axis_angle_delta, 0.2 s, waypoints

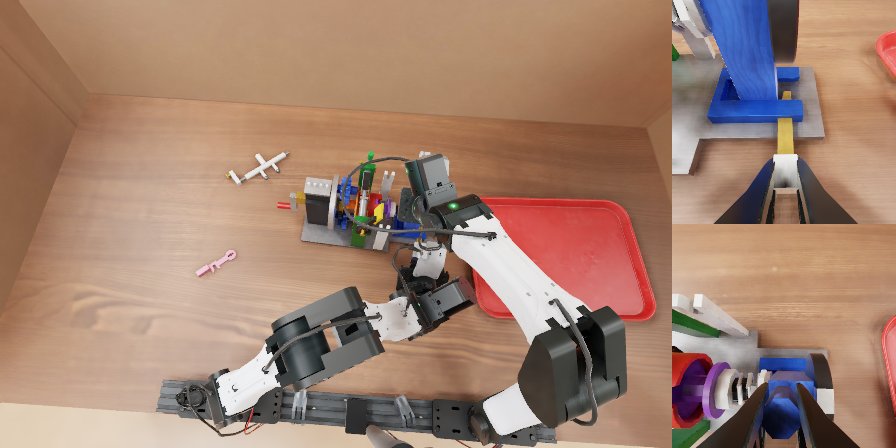R 417 -104 143, 56 -2 -83, -4 -100 -1, 18. L 333 -129 31, 86 -6 -51, -6 -100 1, 14. Camera 36 57 868, 40 1 -92, 7 -100 2

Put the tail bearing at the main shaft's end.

right position: 0.5 0.8 0.2; rotation: -0.10 -0.62 0.78 1.3; gripper: 0.4
left position: 0.1 0.0 -0.2; rotation: 0.93 0.36 0.01 0.4; gripper: 0.0
